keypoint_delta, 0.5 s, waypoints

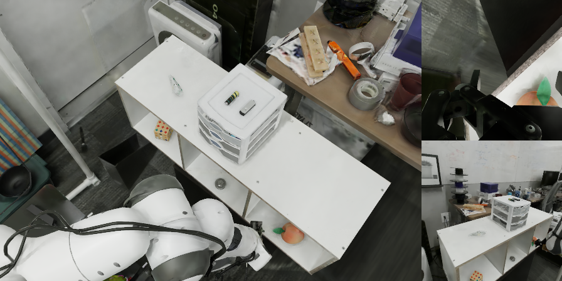R 177 1292 268, 38 92 14, 9 -18 98, 88. Camera 1333, 0 89 46, 100 0 0

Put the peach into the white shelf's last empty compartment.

done
